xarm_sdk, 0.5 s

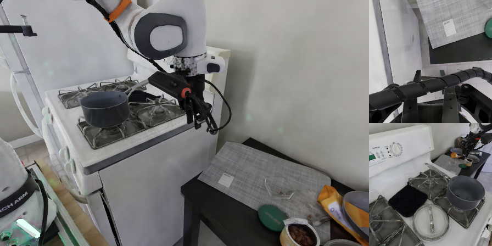R 462 -176 106, 12 -3 -99, -20 -98 0, 36. Camera 65 -474 404, 65 55 -52, 66 -75 2
arm.set_servo_cartesian([461.6, -175.7, 106.1, 179.8, -7.3, -11.3])
arm.set_gripper_position(341)

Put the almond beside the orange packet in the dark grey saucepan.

arm.set_servo_cartesian([526.9, -334.3, 33.7, 180.2, -11.4, -9.5])
arm.set_gripper_position(335)
